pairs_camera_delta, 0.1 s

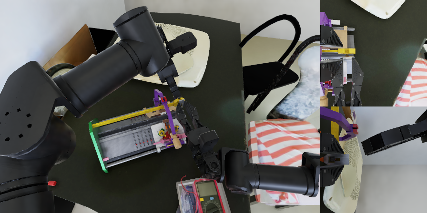R 88 -1 707, -32 -78 54, 95 -26 18, 22. L 57 -51 661, 30 46 83, 31 78 -54, 25. Camera 750, 0 -58 -82

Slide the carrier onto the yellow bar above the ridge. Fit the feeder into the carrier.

R: position x=-1 y=-1 z=+2 rotation rx=+0.1 ry=-0.3 rz=+0.4 grip=-22 | L: position x=+0 y=+0 z=+0 grip=+1
